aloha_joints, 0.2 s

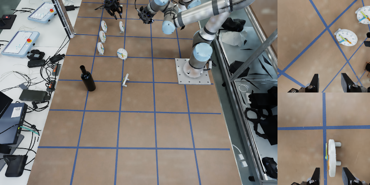R joints 101 -53 68 -89 -85 -79, 608 -78 131, -32 4 -95, 95 0 -32, 40. L joints -103 -82 -132 -29 67 -71, 405 43 211, 32 -47 -82, 70 -47 54, 40. Camera 449 1126 1008, -3 -48 -88, -100 -2 4
[-1.794, -1.424, -2.309, -0.506, 1.175, -1.243, 0.45, 1.770, -0.919, 1.189, -1.550, -1.476, -1.370, 0.45]

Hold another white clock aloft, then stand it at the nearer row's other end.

[-1.783, -1.526, -2.208, -0.593, 1.340, -0.878, 0.45, 1.770, -0.919, 1.189, -1.550, -1.476, -1.370, 0.45]
